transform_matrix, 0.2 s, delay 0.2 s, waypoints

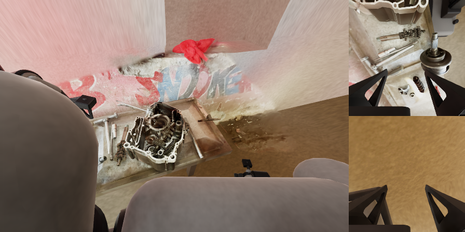R 290 -358 -269, 24 -20 -95, -14 -98 17, 89. L 353 397 166, -7 -22 -97, -100 6 6, 89. Base. Camera 65 60 516, 69 0 -72, 0 -100 0
right matrix: 0.961 -0.137 0.242 0.290 -0.089 -0.976 -0.198 -0.358 0.263 0.169 -0.950 -0.269; gripper: 0.089
left matrix: -0.041 -0.997 -0.072 0.353 -0.974 0.056 -0.221 0.397 0.225 0.061 -0.972 0.166; gripper: 0.089
base: 0.000 0.000 0.000

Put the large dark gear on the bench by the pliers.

right matrix: 0.959 -0.136 0.250 0.290 -0.085 -0.975 -0.204 -0.358 0.272 0.175 -0.946 -0.268
left matrix: -0.105 -0.989 -0.106 0.344 -0.968 0.126 -0.216 0.297 0.227 0.080 -0.971 0.166; gripper: 0.090
base: 0.000 0.000 -0.001
